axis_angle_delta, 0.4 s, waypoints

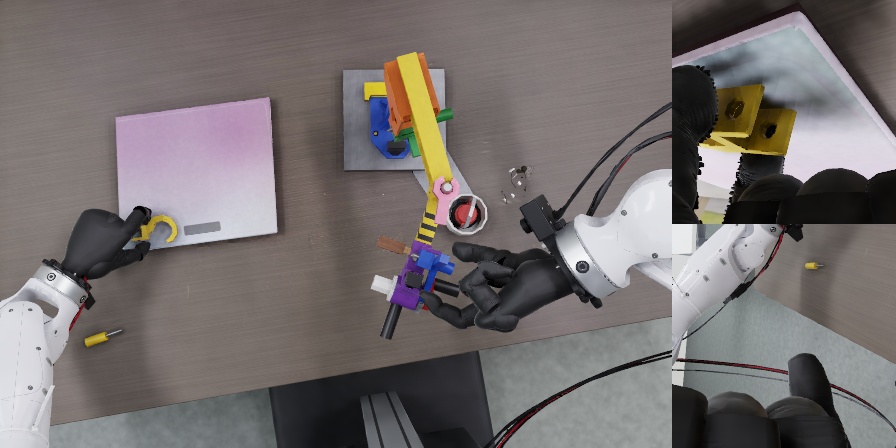R 337 -65 375, 38 47 -80, 71 -70 -7, 46, tips 0 -113 200, 6 -175 196, -2 -123 118, 10 -123 107, 23 -120 99. L 473 348 36, -5 -65 -76, 100 -8 0, 26, tips -21 123 196, -20 158 195, -27 122 117, -12 121 111, 6 120 104. Camera 347 50 1167, 8 -1 -100, -16 -99 0

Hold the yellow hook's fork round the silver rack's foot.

right position: 0.0 0.0 0.0; rotation: 0.45 0.81 -0.38 0.1; gripper: 4.5; thumb: 0.0 0.0 0.0; index: 0.0 0.0 0.0; little: 0.0 0.0 0.0
left position: 0.1 0.1 0.1; rotation: 0.50 -0.60 0.63 0.3; gripper: 0.0; thumb: 0.2 0.2 -0.1; index: 0.2 -0.3 -0.2; middle: 0.0 0.0 0.0
